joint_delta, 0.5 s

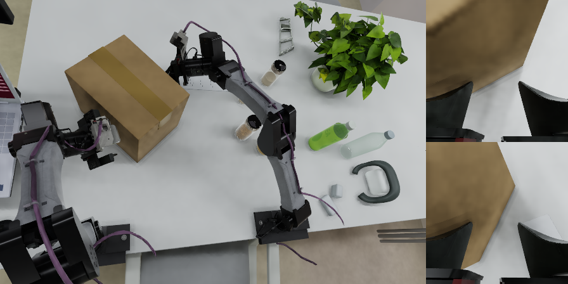R joints 28 150 132 -20 -49 -2, 492 98 101, 10 91 -40, 86 -28 -43, 86. L joints 18 78 46 -47 59 92, 268 261 119, 36 -79 -50, -93 -29 -21, 86. Camera 2 196 852, 32 -30 -90, -10 -95 28

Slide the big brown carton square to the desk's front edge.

R519467456518490515501 L477485481537522463501
